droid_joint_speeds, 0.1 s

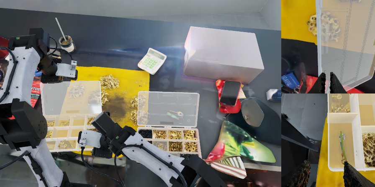R joints 56 98 61 -23 -24 -33, 172 142 90, -7 60 -80, 100 8 -2, 41. L joints 14 120 119 -80 1 95, 425 336 168, 15 2 -99, -98 -14 -15, 9. Camera 42 -37 800, 49 2 -87, 9 -100 2

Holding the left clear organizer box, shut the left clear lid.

[0.01, -0.02, -0.02, 0.02, 0.01, 0.03, 0.57, 0.00, 0.00, 0.01, -0.01, 0.00, 0.00, 0.91]
